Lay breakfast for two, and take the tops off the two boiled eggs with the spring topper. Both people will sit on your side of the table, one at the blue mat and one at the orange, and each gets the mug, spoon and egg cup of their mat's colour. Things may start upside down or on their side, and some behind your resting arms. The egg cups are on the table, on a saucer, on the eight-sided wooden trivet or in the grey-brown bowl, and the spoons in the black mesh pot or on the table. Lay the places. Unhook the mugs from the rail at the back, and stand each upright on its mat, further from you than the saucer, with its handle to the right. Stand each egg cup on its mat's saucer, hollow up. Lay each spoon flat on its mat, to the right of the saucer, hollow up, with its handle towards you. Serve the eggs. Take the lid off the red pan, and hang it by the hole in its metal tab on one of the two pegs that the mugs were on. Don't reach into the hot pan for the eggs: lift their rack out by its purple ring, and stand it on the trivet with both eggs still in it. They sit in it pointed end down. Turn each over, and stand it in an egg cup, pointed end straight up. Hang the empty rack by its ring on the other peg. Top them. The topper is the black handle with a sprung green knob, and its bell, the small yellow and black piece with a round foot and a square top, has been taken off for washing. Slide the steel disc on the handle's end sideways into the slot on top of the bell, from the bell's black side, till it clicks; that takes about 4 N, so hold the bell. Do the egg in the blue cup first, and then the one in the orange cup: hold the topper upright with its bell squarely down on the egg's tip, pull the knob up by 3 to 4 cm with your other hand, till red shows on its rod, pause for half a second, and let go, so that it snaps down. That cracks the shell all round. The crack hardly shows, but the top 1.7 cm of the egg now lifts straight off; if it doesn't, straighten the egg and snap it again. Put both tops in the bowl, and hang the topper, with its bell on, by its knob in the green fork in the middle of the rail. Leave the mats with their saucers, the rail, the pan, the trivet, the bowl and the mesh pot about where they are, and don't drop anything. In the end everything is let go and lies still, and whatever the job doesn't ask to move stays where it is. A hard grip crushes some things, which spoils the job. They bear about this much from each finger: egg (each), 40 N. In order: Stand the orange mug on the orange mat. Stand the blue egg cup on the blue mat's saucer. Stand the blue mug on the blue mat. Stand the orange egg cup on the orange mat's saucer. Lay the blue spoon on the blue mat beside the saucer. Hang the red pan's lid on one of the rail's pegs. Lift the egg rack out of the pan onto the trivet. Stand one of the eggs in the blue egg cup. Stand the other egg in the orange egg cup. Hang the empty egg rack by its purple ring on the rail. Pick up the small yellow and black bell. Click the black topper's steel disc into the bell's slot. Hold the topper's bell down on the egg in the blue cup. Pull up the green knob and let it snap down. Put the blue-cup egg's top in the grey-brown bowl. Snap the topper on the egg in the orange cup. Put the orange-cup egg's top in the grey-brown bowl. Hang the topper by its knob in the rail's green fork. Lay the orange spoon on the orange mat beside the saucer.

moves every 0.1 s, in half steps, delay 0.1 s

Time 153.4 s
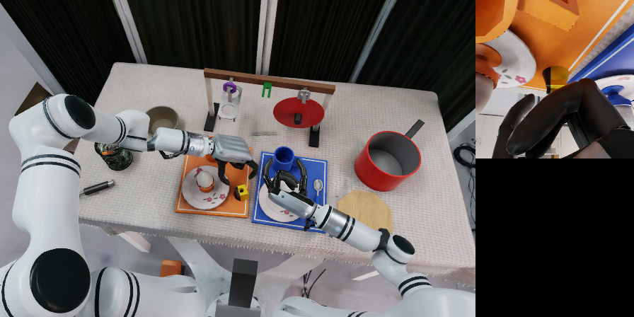C562 R531663334503522598400505502056e590643234 L502692335517579441596500529053e432597317

R503506492 L503508495
R501504496 L502504498
hold
hold
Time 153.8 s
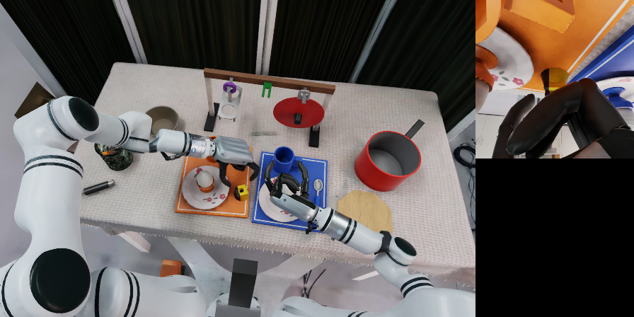C562 R531664333502521598400505501056e591643235 L503693334517579441596500528053e433598317

hold
L502518488500502500500
L507534477
L508534473
L507526479
L505512491500500498460
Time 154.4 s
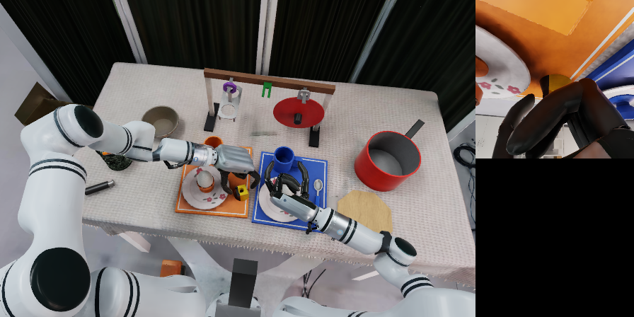C562 R531664332502521598400505501056e591643235 L504699330516579441596500527053e433602316

L501504496500500498460
L500498500500500500469
L500498498500500500472
L502498500500500500472
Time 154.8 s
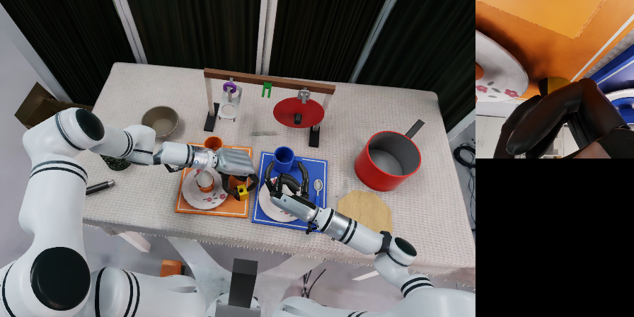C562 R531664332502521598400505501056e591643235 L504700329516579441596500527032e433603316

L500498502500500500472
L500484502
L500468502
L500462502
